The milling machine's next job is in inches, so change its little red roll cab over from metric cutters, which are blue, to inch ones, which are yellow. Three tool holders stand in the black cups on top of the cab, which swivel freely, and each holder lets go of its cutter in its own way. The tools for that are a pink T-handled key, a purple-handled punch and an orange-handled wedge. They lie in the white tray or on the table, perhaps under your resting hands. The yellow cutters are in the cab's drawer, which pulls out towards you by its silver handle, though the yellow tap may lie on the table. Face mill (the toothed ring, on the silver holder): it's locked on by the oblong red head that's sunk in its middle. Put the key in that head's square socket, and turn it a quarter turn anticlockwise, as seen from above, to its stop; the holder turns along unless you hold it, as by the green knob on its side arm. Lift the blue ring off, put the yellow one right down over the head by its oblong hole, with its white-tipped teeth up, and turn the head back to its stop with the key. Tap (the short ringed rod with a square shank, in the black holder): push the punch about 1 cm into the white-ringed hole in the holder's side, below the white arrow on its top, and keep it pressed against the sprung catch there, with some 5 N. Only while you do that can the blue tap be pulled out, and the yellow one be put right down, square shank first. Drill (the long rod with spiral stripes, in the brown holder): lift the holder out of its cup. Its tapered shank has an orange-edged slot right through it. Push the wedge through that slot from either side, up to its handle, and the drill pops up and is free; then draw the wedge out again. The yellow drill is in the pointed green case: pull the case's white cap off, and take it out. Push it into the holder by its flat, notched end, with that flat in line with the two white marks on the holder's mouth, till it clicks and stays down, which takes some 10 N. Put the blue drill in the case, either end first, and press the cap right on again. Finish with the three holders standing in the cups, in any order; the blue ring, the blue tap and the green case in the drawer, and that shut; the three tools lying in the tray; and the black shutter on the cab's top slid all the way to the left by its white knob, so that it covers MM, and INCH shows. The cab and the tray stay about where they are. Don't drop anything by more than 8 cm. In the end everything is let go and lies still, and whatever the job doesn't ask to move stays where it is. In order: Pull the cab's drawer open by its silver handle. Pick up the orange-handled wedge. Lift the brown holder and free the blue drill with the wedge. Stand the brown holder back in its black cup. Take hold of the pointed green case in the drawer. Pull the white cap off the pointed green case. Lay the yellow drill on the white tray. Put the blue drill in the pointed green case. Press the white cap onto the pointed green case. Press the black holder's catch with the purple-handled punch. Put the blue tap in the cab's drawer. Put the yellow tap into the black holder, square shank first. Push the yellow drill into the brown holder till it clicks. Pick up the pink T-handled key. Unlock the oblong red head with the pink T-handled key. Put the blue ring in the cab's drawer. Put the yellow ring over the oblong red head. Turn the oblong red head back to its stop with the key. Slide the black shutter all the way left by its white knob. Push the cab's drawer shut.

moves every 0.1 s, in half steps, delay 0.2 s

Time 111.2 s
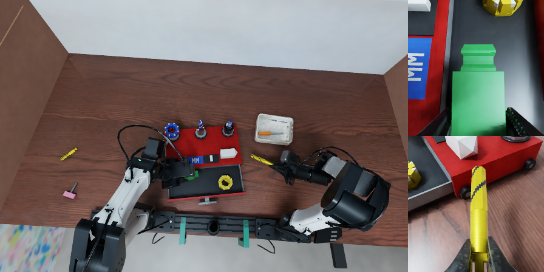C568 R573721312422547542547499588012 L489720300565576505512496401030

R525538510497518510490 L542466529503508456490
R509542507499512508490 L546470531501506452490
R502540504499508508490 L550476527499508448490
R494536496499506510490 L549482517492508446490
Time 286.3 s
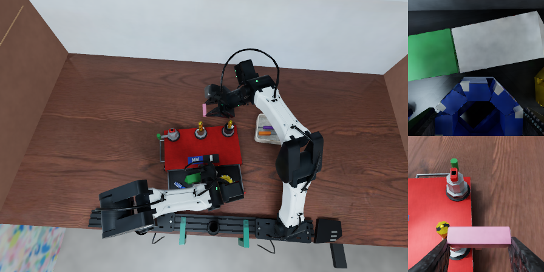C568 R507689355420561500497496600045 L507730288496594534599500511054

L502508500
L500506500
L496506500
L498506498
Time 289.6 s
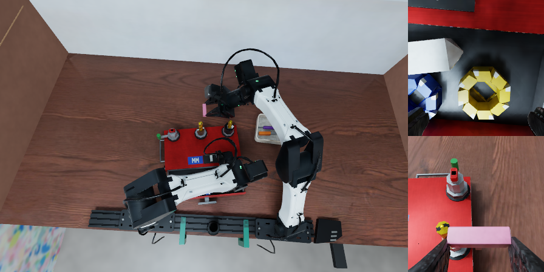C568 R507689355420561500497496600045 L524720294496598520598500520071

L518500503494500494500
L514502501496500494500
L510506499496500494500
L504512498
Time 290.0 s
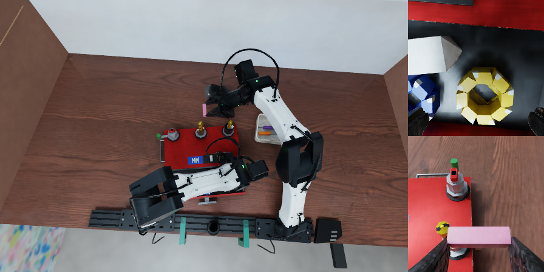C568 R507689355420561500497496600045 L525721294496598518598501520071

L500512496494500498500
L498508494494500500500
L500506496494500500500
L500506496494500500500
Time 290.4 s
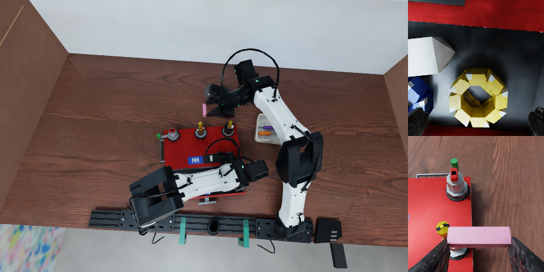C568 R507689355420561500497496600045 L526722294497598519598499520071

L500506496494500500500
L500506496494500500500
L500504496
hold
hold
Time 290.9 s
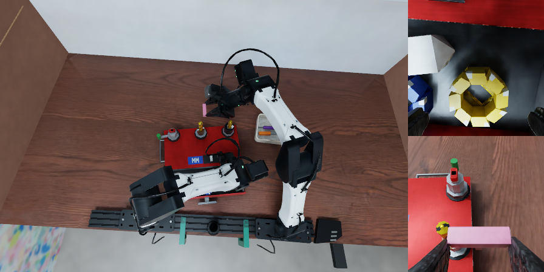C568 R507689355420561500497496600045 L526723294497598517598499520071

hold
hold
hold
L498508500
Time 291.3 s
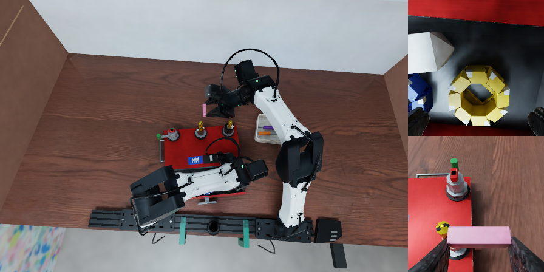C568 R507689355420561500497496600045 L526723294497599516598500520071

L498516498498500502500
L494530496
L494542496
L494542496
L496538498
L500526500500502500500
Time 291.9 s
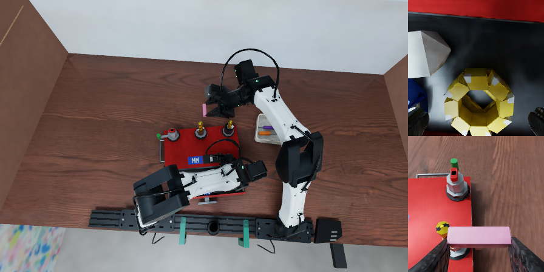C568 R507689355420561500497496600045 L526728293496599515598500520071

L500518500
L498510500
L498506498
L496506498
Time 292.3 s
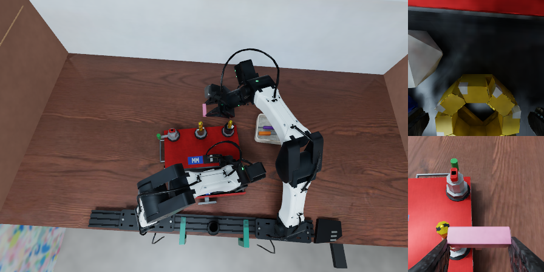C568 R507689355420561500497496600045 L526731294497599515598500519071

L498506498
L498504498
hold
L500500500500500498460
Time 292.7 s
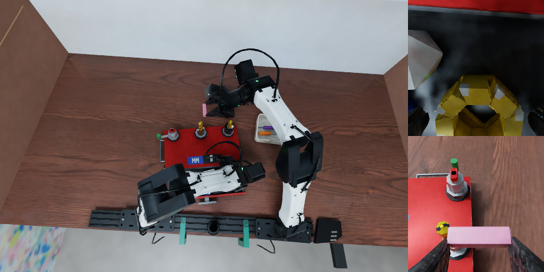C568 R507689355420561500497496600045 L526732293497599515598500519071

L500500500500500498460
L500498500500500498460
L500498500500500500460
L500498500500500500460
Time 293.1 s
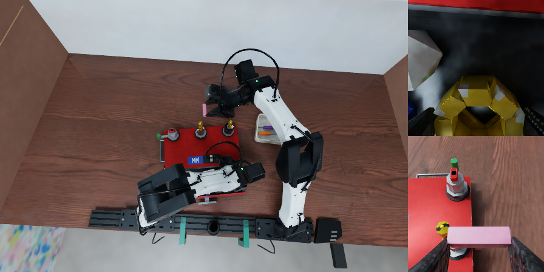C568 R507689355420561500497496600045 L526732293497599515598500519054

L504490502502500496490
L510480505504500494490
L516458507503498490490
L523436509505496486490
L513412509505492486490
L507396514505488486490
L485402521507482488490
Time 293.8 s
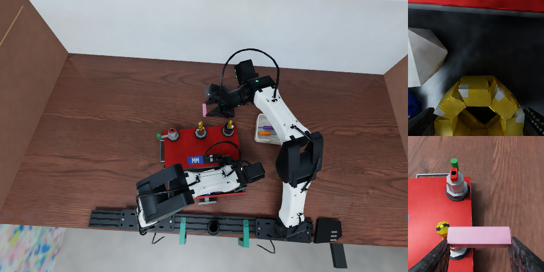C568 R507689355420561500497496600045 L525729293496599515598501519054

L468414526507478489490
L456428527505476492490
L450432531507474491490
L444436534507474491490
